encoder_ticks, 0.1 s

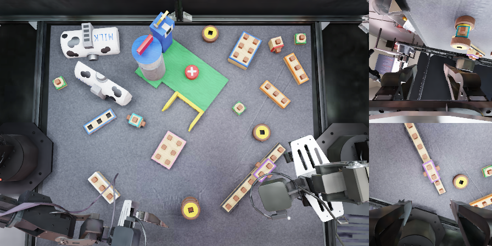R joints 11 -29 27 -1 87 -10, -33 -247 223, -1 4 -100, 94 35 0, 53. L joints -31 -1 42 -49 -18 25, -191 42 149, -24 -86 -46, 96 -14 -24, 53. Camera 2 -9 844, 12 0 -99, 0 -100 0
2169,1722,2353,2033,3035,1934,53,1695,2033,2521,1496,1845,2337,53

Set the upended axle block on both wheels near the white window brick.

2138,1652,2412,2030,3068,2051,54,1609,2138,2530,1416,1526,2348,54
